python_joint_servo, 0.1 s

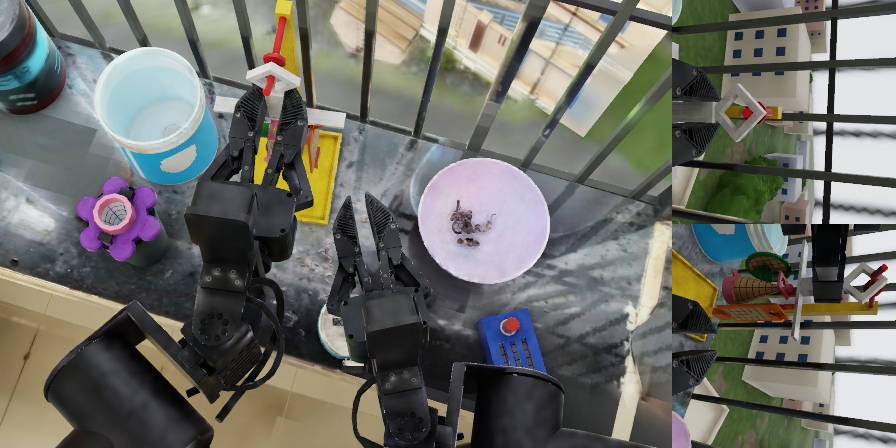R joints -5 -29 62 -116 -26 8 -68, 406 -43 135, 96 -5 -28, -4 -100 4, 15. L joints -13 36 -46 -123 35 16 35, 504 20 237, 92 -35 -16, -35 -93 1, 18. Camera 174 34 891, 28 -6 -96, -21 -98 0
right.servo_j([-0.095, -0.499, 1.081, -2.017, -0.452, 0.139, -1.178])
right.gripper.move(0.015)
left.servo_j([-0.226, 0.626, -0.796, -2.143, 0.616, 0.278, 0.609])
left.gripper.move(0.018)

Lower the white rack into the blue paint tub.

left.servo_j([-0.227, 0.629, -0.792, -2.155, 0.621, 0.286, 0.613])
left.gripper.move(0.000)
